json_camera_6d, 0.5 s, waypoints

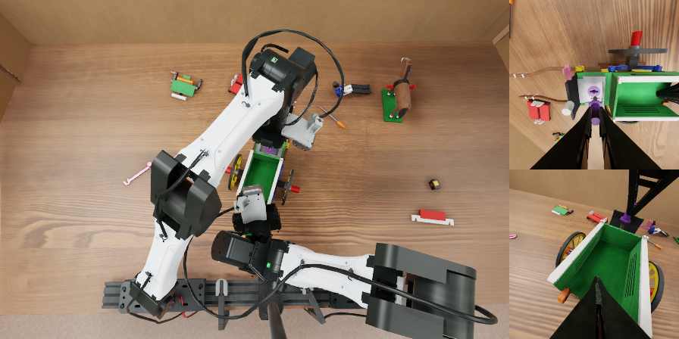R 1 62 710, -6 -71 70, 98 -18 -9, 0. L 40 -74 700, 0 33 95, -29 90 -31, 12. Camera 791, 0 -32 -95
{"right": {"position": [0.001, 0.062, 0.710], "rotation": [-0.190, -0.684, -0.705, 0.980, -0.176, -0.093], "gripper": 0.000}, "left": {"position": [0.040, -0.074, 0.700], "rotation": [0.956, 0.275, -0.099, -0.292, 0.905, -0.310], "gripper": 0.012}}

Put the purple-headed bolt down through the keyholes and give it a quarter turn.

{"right": {"position": [0.003, 0.071, 0.721], "rotation": [-0.226, -0.707, -0.670, 0.972, -0.213, -0.102], "gripper": 0.000}, "left": {"position": [0.042, -0.074, 0.706], "rotation": [0.959, 0.268, -0.094, -0.284, 0.907, -0.312], "gripper": 0.000}}
